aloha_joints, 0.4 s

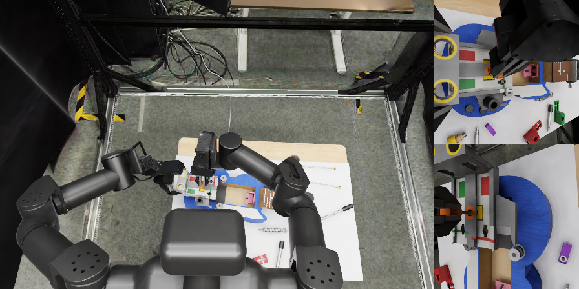R joints -54 -8 80 -58 -163 35 -86, 350 28 180, -38 4 -92, -11 -99 1, 9. L joints -49 53 -86 -99 22 15 -41, 355 109 170, -7 -61 -79, -99 11 0, 88. Camera 59 -16 1364, 36 -1 -93, 3 -100 2
[-0.852, 0.924, -1.499, -1.734, 0.391, 0.268, -0.709, 0.83, -0.949, -0.144, 1.400, -1.020, -2.842, 0.605, -1.498, 0.08]

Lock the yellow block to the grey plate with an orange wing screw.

[-0.852, 0.924, -1.499, -1.734, 0.391, 0.268, -0.709, 0.44, -0.979, -0.152, 1.460, -1.022, -2.865, 0.605, -1.456, 0.00]
